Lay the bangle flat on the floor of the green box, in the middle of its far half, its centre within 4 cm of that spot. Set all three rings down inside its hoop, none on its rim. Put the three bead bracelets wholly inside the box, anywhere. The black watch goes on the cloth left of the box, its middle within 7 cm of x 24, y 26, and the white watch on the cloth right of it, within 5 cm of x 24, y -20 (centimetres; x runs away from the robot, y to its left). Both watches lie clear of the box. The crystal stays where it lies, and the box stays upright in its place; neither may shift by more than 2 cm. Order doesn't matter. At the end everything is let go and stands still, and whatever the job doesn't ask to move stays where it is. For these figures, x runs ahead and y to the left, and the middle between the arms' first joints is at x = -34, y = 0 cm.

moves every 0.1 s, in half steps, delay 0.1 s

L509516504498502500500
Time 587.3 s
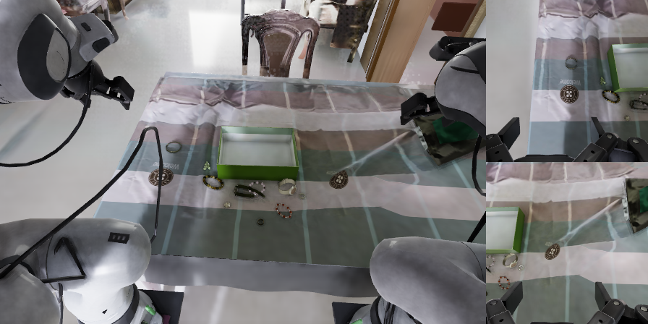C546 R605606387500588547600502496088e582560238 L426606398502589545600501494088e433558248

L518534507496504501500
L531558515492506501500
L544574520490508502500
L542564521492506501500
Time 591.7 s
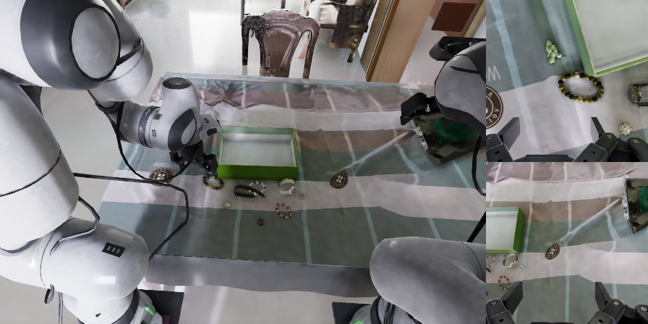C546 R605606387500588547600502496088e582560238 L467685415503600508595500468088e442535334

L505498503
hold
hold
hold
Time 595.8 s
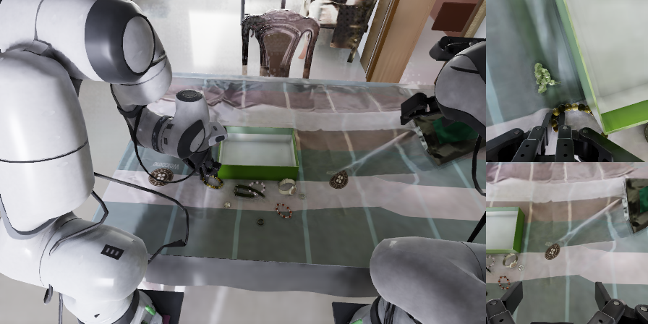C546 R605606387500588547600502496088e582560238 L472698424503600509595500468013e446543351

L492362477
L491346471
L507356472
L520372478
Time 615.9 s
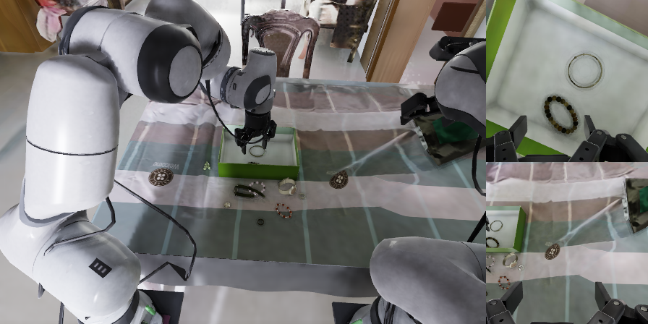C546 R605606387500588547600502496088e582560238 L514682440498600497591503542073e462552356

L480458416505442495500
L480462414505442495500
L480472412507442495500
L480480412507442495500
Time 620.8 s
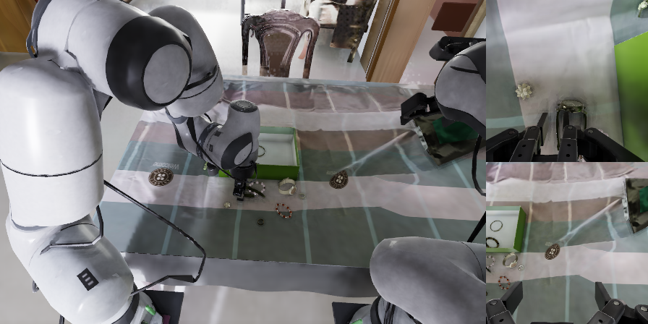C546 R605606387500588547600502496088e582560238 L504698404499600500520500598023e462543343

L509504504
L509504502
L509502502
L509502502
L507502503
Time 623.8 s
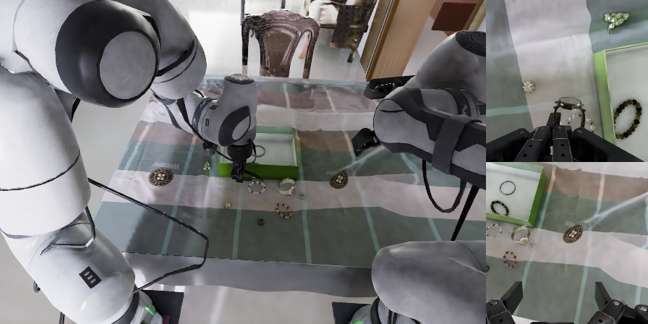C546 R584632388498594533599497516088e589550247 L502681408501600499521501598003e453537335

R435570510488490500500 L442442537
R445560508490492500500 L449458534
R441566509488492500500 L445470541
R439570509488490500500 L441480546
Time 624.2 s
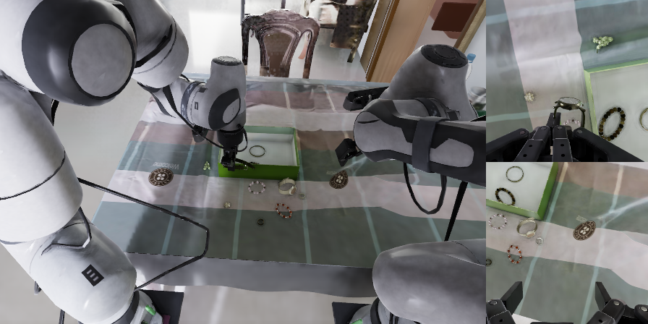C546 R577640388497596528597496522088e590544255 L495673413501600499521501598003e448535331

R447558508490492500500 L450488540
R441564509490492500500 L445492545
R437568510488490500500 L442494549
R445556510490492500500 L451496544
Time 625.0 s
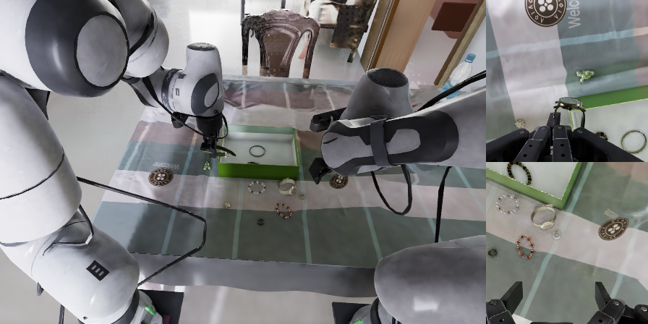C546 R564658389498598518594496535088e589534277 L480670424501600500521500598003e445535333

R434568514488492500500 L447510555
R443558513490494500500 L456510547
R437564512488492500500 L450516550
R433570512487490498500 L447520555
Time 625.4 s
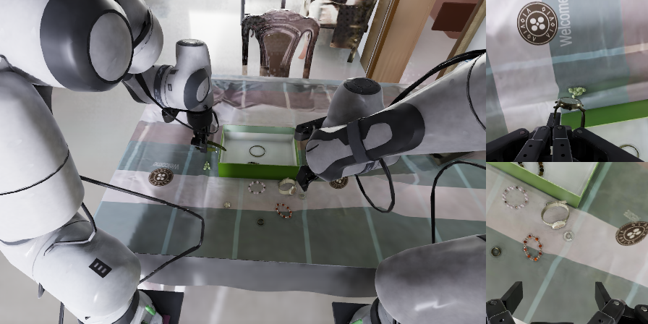C546 R557666389498599513592496540088e586531290 L472671429501600500522500598003e445536336

R441558513490492500500 L458520547
R437564512487492498500 L455530551
R435570512487492498500 L451540554
R445560512489494498500 L460538548
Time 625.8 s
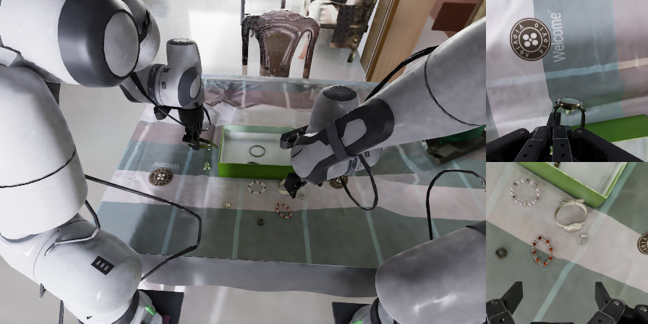C546 R549674390498600507589498546088e582531303 L465673435501600500522500598003e445538341

R441566513489492498500 L457550553
R439572513489490498500 L456560557
R447560512491492498500 L463552552
R459544512494496499500 L458562557
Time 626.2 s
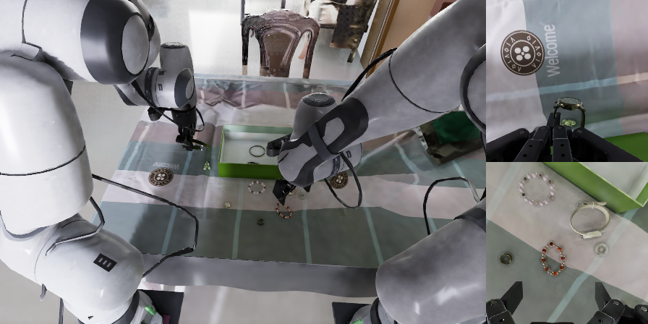C546 R542683390500600502586499551088e578533316 L458679439501600498522502598003e446541347

R476524511 L460564556
R485510509 L463560554
R489502506 L468558549
R493500503 L477554543
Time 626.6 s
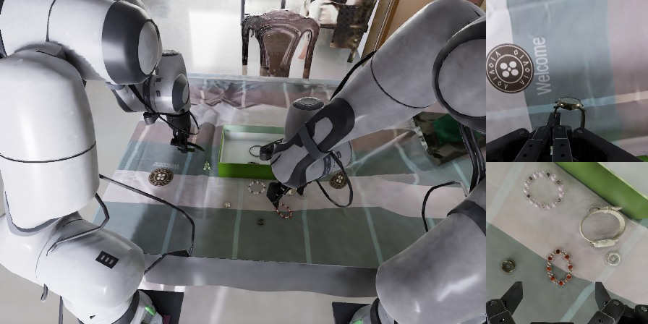C546 R539687391500600499585501552088e576534323 L452687444501600498522502598003e446545354

R493502503 L485548537
R494502501 L488542533
R494502501 L491536530
R496502501 L491532528
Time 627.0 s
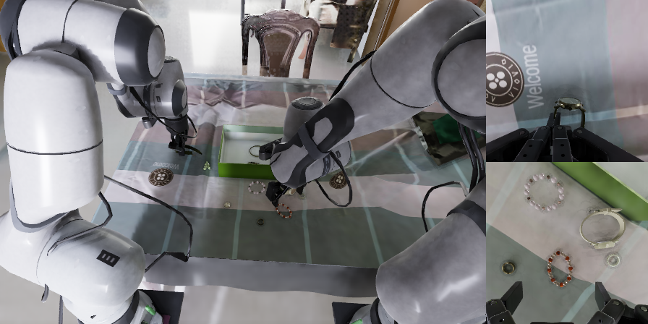C546 R539687391500600500586500552088e576535323 L450692446500600498522502598003e447549359

L495526525
L496524523
L498524521
L499524518
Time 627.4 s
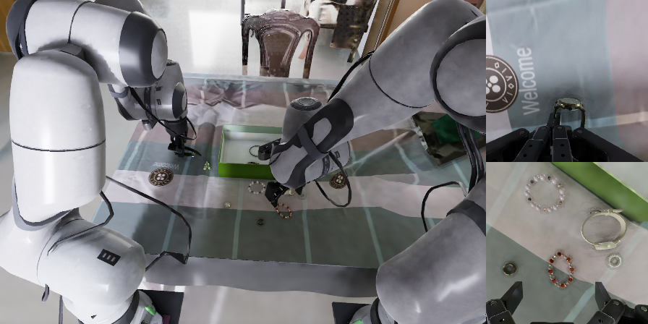C546 R538687392500600500586500551088e576535323 L449695447500600498522502598003e447551361

L499522518
L499518518
L497516519
L497514519
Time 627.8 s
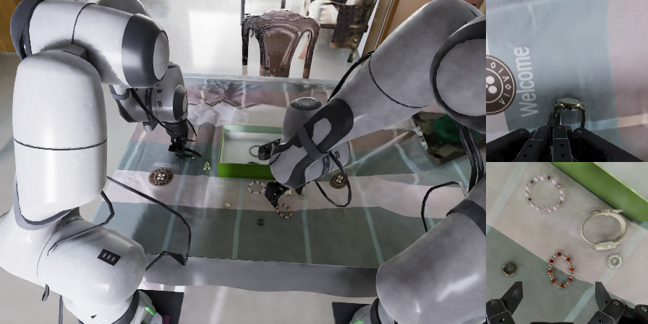C546 R538687392500600500586500551088e576535323 L449697447500600498522502598003e447552362

L497512519
L499510516
L499510516
L499510514
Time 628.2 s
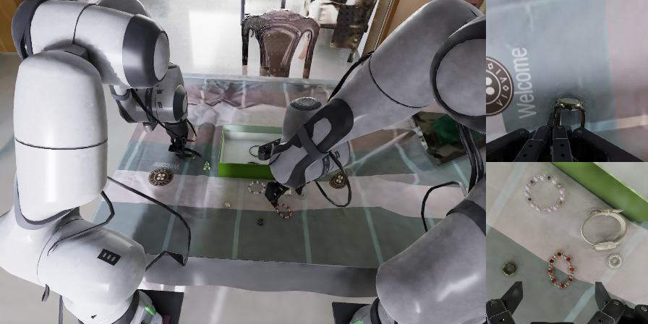C546 R538687392500600500586500551088e576535323 L449697448500600498522502598003e447552363

L500508510
L499504506
hold
hold
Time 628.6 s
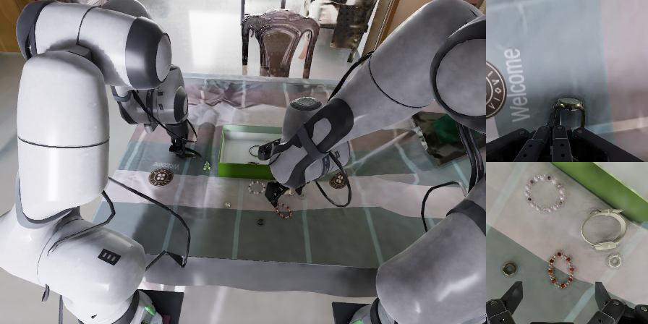C546 R538687392500600500586500551088e576535323 L449699450500600500522500598003e448553364

hold
hold
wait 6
R500516500500500500474 L499498496500500500527
R500530500500500500474 L499498496500500500527
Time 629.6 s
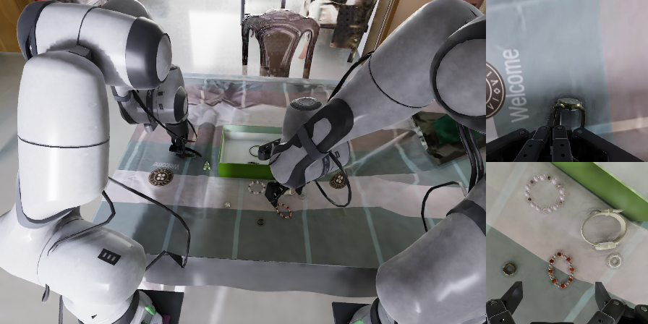C546 R538687392500600500586500552087e576535324 L449699450500600500522500598003e448553364

R500554498500502500477 L499476496500500500526
R502574498500502498486 L499454496500500500517
R504568497498502498495 L493428493500508500509
R502556498 L485408485498514500500
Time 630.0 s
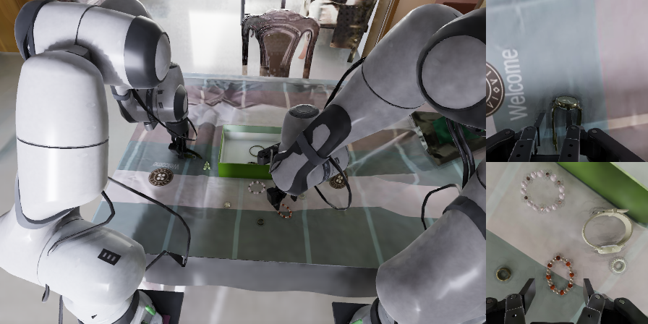C546 R538693392500600501586499552062e575537329 L449696451500600501522499598029e447552362

R496536501 L476412478496530501500
R494522503 L470422471496542503500
R494514503 L466438468495550505500
R496510503 L467448467495554505500
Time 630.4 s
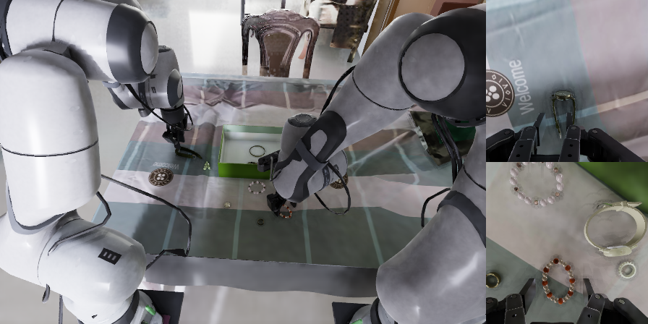C546 R539699391500600499586500552062e574539334 L447684452502600502536498593030e444547356

R496508503 L469452467495556505500
R498508502 L470452469496558503500
R498506502 L470452469496558503500
R498506500 L468452469496558503500
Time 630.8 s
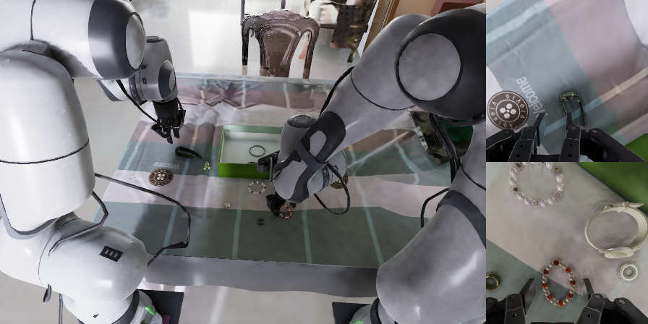C546 R539699391500600500586500552062e573540335 L443677450501600502561498579030e441543352

R498506500 L468450469495558505500
R498506500 L470450469495558505500
R498504500 L470450469497558505500
L470452469496558503500
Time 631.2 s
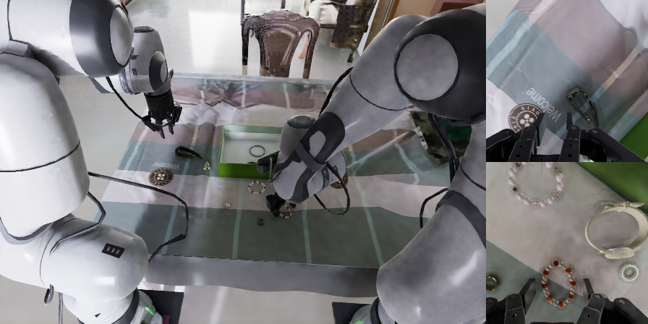C546 R538700391500600500586500551062e573540336 L439670449501600502581498558030e439540347

L470456469496554503500
L472460471495548505500
L476466472495540505500
L485478474495526505500
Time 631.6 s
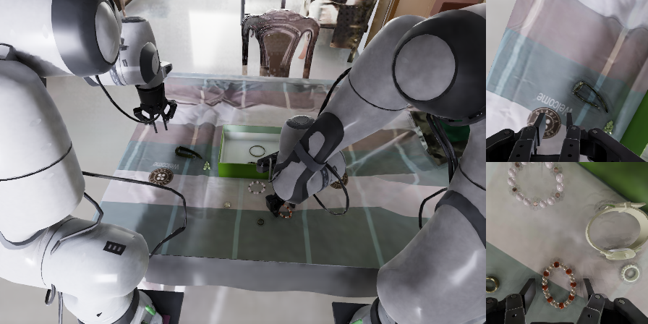C546 R538700391500600500586500551062e573540336 L435665448502600502593497537030e437538343

L487482476495522505500
L485486476495520505500
L484484479495522505500
L482482479497522505500
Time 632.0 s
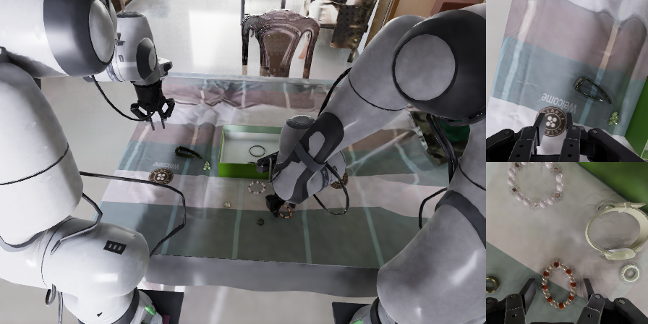C546 R538700391500600500586500551062e573540336 L434662447502600502597498525030e436537341

L481480477497522505500
L485484476494518503500
L490488478494512503500
L492494479494506503500
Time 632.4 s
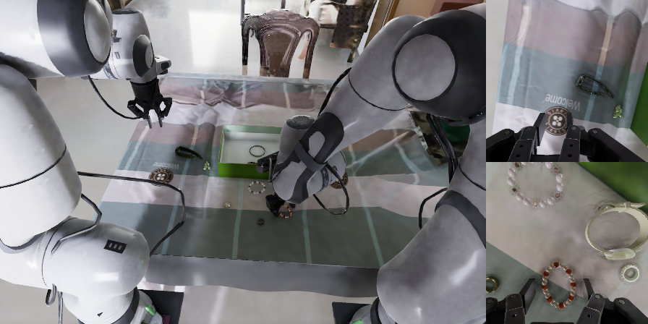C546 R538700391500600500586500551062e573540336 L432659446502600502599498514030e435537339

L492498481495502505500
L494500481495502505500
L493500483495502505500
L495498485
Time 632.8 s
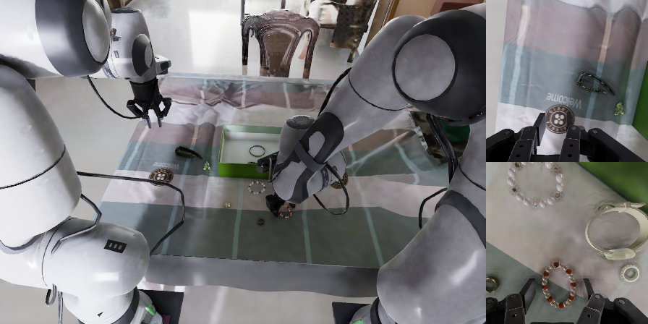C546 R538700391500600500586500551062e573540336 L432659445501600501599499511030e435536339

L496496491
L497496494
hold
hold
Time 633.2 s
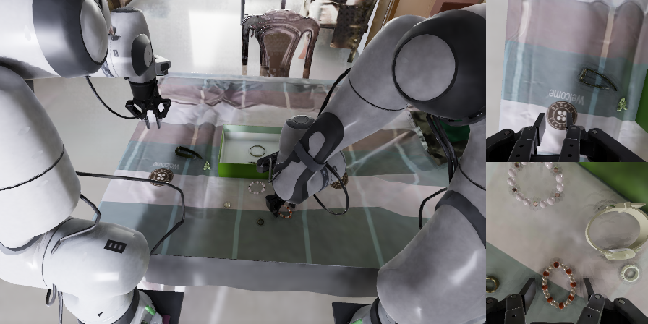C546 R538700391500600500586500551062e573540336 L431658444500600499599500510030e435536338

hold
hold
hold
hold
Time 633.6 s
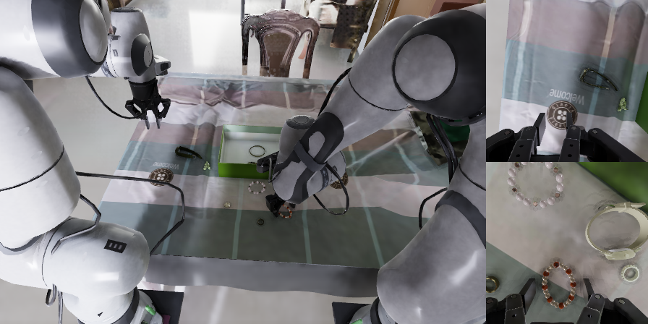C546 R538700391500600500586500551062e573540336 L431658444500600499599500511030e435536338

hold
hold
R500500500500500500460
R500500500500500500460
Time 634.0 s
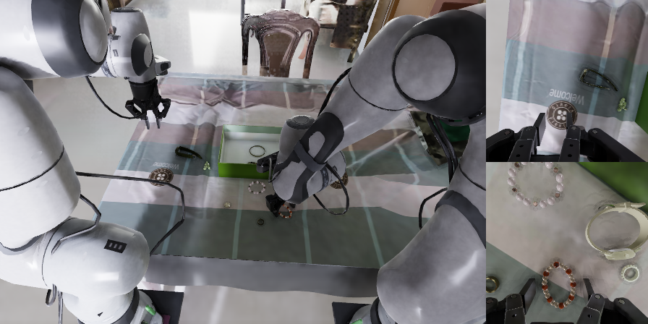C546 R538700391500600500586500551061e573540336 L431658444500600499599500511030e435536338

R500500500500500500460
R500498500500500500460
R501480506500500500460
R500462510500500500460
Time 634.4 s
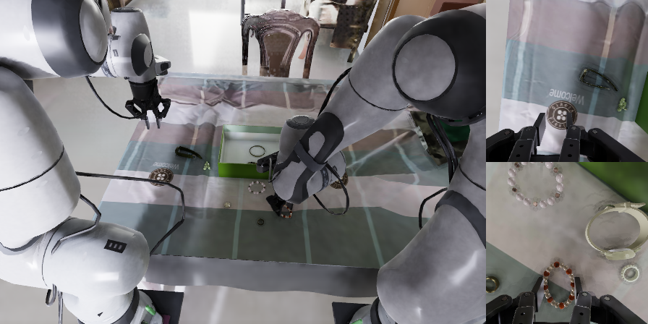C546 R538700391500600500586500551040e573540335 L431658444500600499599500511030e435536338

R499432529500496500460
R499410541498492500490
R502398553498488500490
R501394559498486500490
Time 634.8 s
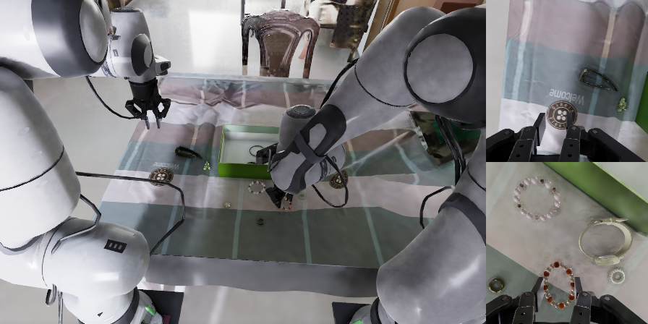C546 R538692396500600501585499552040e574538331 L431658444500600499599500511030e435536338

R501406561496484501490
R498418564494484501490
R496438568494486501490
R493454572494486501490
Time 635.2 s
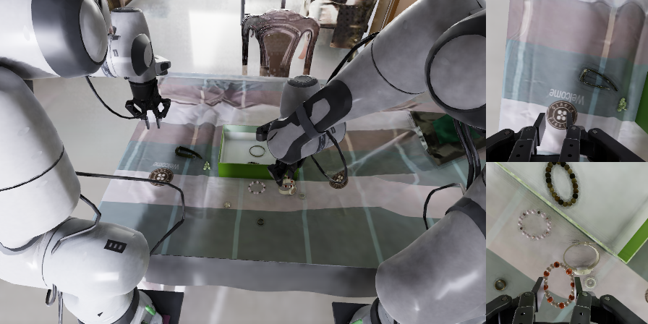C546 R538678407501600503582497558040e577535326 L431658444500600499599500511030e435536338

R494472578493486503490
R493488583492486501490
R492502589492486501490
R493510591492486501490
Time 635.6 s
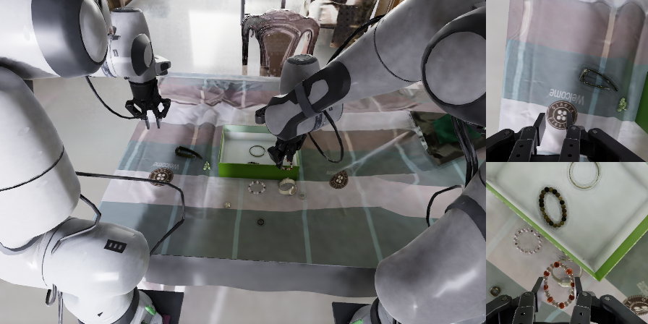C546 R538672418501600503579497562040e577536329 L431658444500600499599500511030e435536338

R493520593492486501490
R495526594492484499490
R495544593492484499490
R494558589494484499490
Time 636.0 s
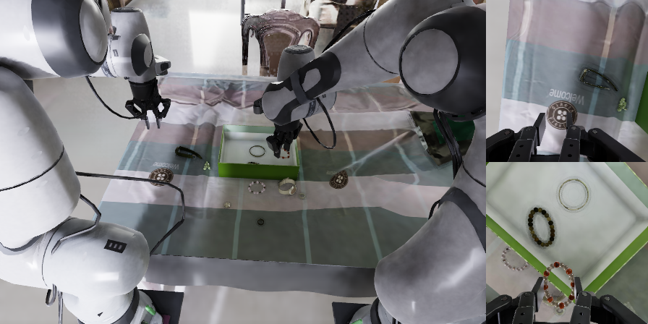C546 R537672429500600503576498565040e576540337 L431658444500600499599500511030e435536338

R496552564494488501490
R497566549494486501490
R497574541494486501490
R497574539496486501490
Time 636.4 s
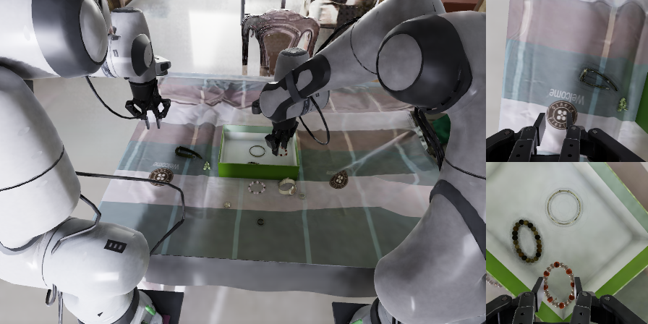C546 R537680440501600501572499569040e574547348 L431658443500600499599501511030e435536338

R494574536498488500490
R494566532498488502490
R495556527498490502490
R496544523498492502490
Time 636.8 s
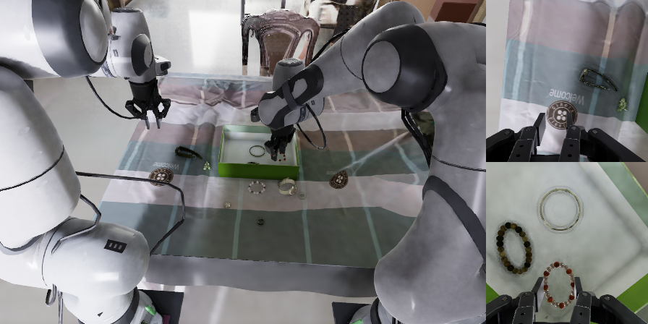C546 R537690443501600500569499572040e573553355 L431658444500600499599501511030e435536338

R498536521500492502490
R497530519500492502490
R497524517500492502490
R497524515500494502490
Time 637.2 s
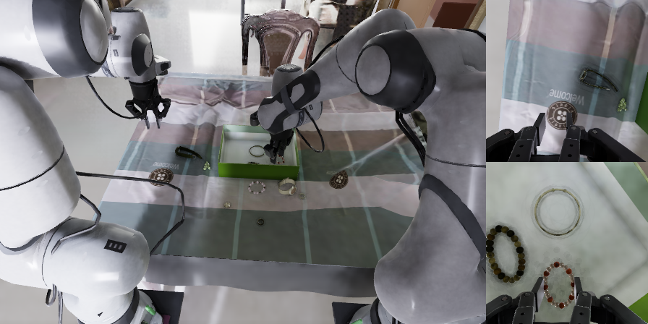C546 R536695444501600500568499573040e573556358 L431658444500600499599501511030e435536338

R498524513
R498522511
R500520510
R498518511
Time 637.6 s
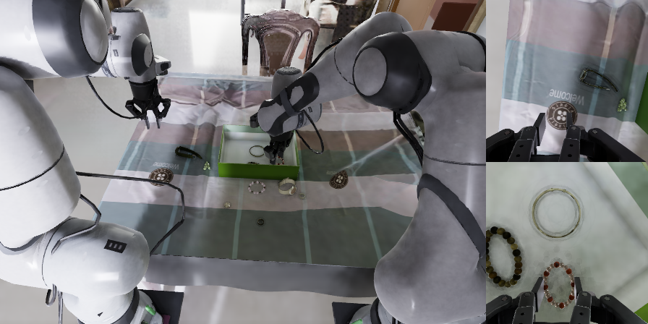C546 R536697445501600500568499573040e573557359 L431658444500600499599501511030e435536338

R498514511
R498512509
R498510509
R499510508
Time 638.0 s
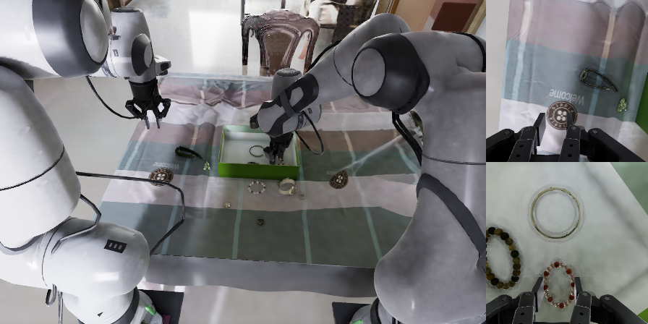C546 R536698445501600500568500573040e573558360 L431658444500600499599501511030e435536338

R499510508
R499510508
R499508508
R497506507
R496502503
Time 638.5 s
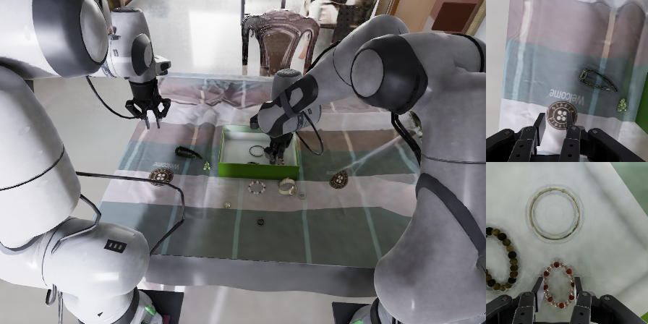C546 R536699446500600500567500575040e573559360 L431658444500600499599501511030e435536338

R498500500
hold
hold
hold
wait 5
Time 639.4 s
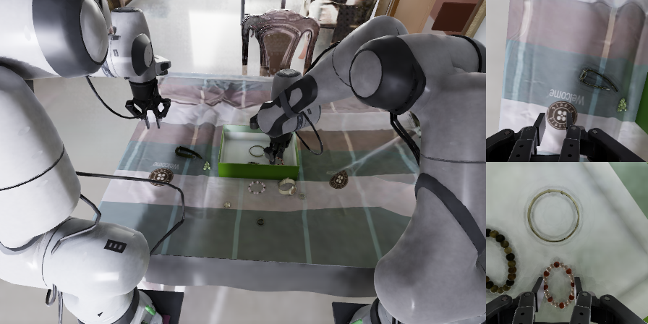C546 R536699446500600500566500575040e572559361 L431658444500600499599501511030e435536338

R500498498498500500529
R500498498498500500529
R497480496500500500529
R497460494500500500522
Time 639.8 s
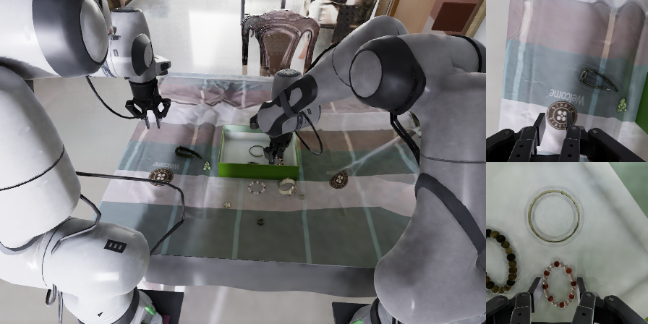C546 R536699446500600500566500575051e572559361 L431658444500600499599501511030e435536338

R490432481500514500513
R483408464500528500505
R478394445500540500500
R477392429502548498500
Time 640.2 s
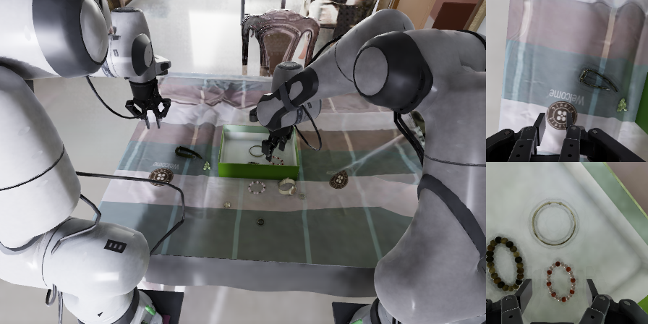C546 R534691447498600502571500570069e572555357 L431658444500600499599501511030e435536338

R476404417502548498500
R479418408500548498500
R480442402500546498500
R482460402500544498500
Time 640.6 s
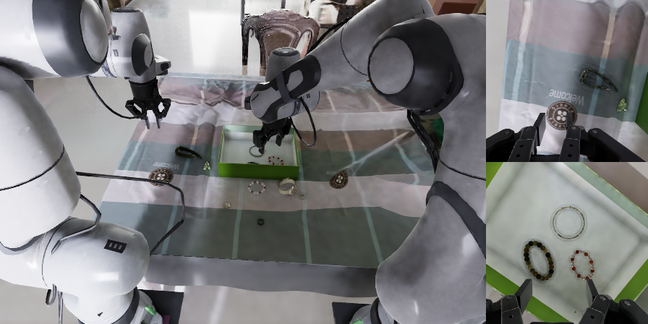C546 R527678439497600504585500553069e572547347 L431658444500600499599501511030e435536338

R480478402502544498500
R478492404502544498500
R477510409504544499500
R476524415506544499500
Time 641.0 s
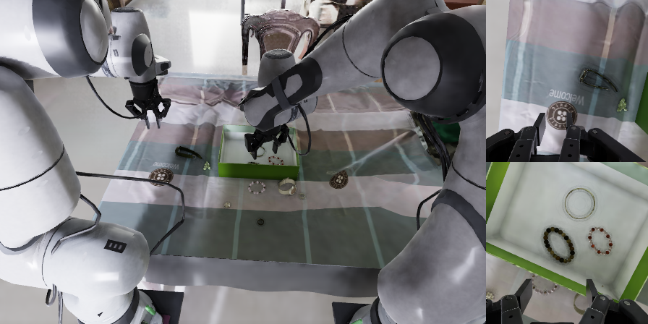C546 R522675427498600504594500535069e571542338 L431658444500600499599501511030e435536338

R485548430506544499500
R492560445506542499500
R501562461506538499500
R504560477504528497500
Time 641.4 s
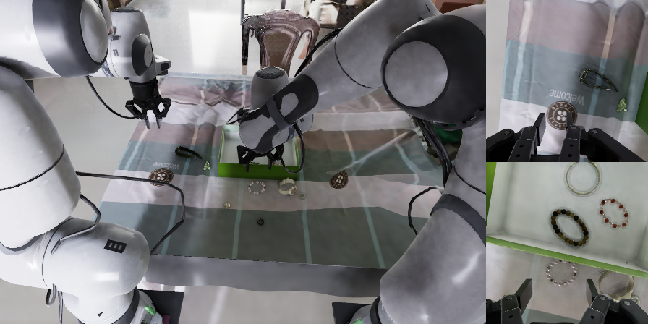C546 R517681417498600506599501515069e569541336 L431658444500600499599501511030e435536338

R506554487504520497500
R505548493504514497500
R503540495504512497500
R503534495504510497500
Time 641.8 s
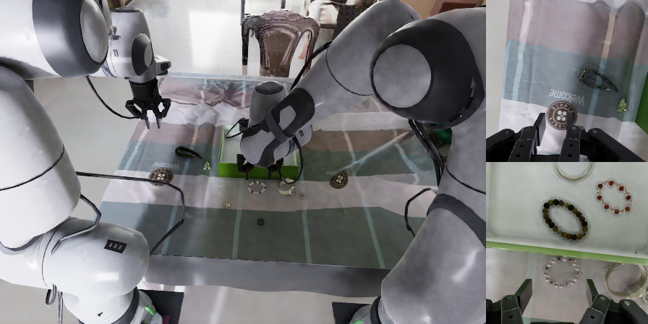C546 R517688414498600507600501505069e566543338 L431658444500600499599501511030e435536338

R501530494504508497500
R501528494502508498500
R503528493502506498500
R503528493502506498500
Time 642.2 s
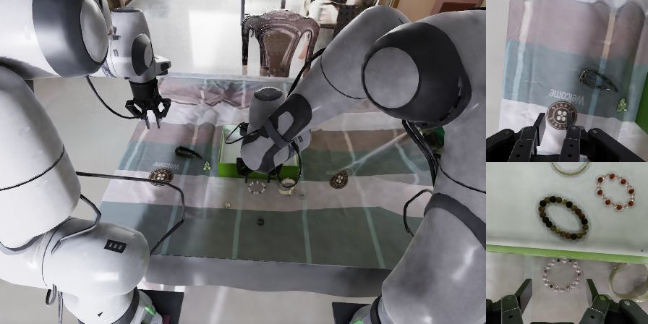C546 R517691414499600508600501503069e565544340 L431658444500600499599501511030e435536338

R503522495502506498500
R503516495501504496500
R504510497
R502508498
